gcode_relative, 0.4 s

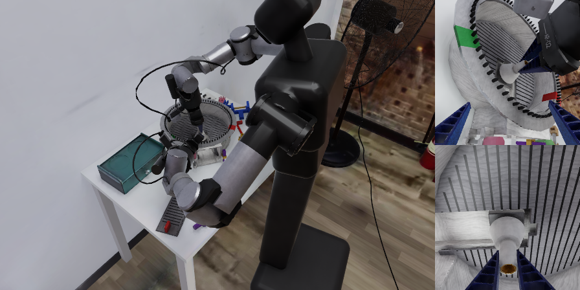R 398 -93 81, -9 -9 -99, 67 -74 1, 22. L 368 39 114, 33 -85 -41, -47 -52 71, 103. Camera -151 858 1044, 31 -65 -70, -90 -44 1

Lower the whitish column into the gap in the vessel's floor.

T1 G91 G1 X8.5 Y-9.3 Z-0.4 A-0.3 B-0.3 C0.1 S0.0
